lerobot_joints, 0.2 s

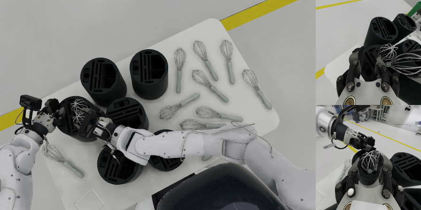R joints -45 -88 17 -80 -58 29 13, 484 209 271, 76 63 -18, 64 -76 6, 48. L joints 38 -36 -32 -69 16 -35 -16, 566 260 239, 58 -68 -45, -66 -71 23, 22. Camera 225 34 1227, 19 -9 -98, -42 -91 0
{"right_j1.pos": -44.7, "right_j2.pos": -87.6, "right_j3.pos": 16.9, "right_j4.pos": -79.6, "right_j5.pos": -58.2, "right_j6.pos": 28.5, "right_j7.pos": 12.8, "right_grip.pos": 40, "left_j1.pos": 38.2, "left_j2.pos": -36.3, "left_j3.pos": -31.9, "left_j4.pos": -69.4, "left_j5.pos": 16.2, "left_j6.pos": -34.6, "left_j7.pos": -16.0, "left_grip.pos": 18}

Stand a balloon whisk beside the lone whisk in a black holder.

{"right_j1.pos": -45.1, "right_j2.pos": -87.9, "right_j3.pos": 16.8, "right_j4.pos": -78.3, "right_j5.pos": -57.7, "right_j6.pos": 28.1, "right_j7.pos": 12.7, "right_grip.pos": 5, "left_j1.pos": 38.3, "left_j2.pos": -36.4, "left_j3.pos": -31.7, "left_j4.pos": -69.2, "left_j5.pos": 16.4, "left_j6.pos": -34.5, "left_j7.pos": -16.3, "left_grip.pos": 18}
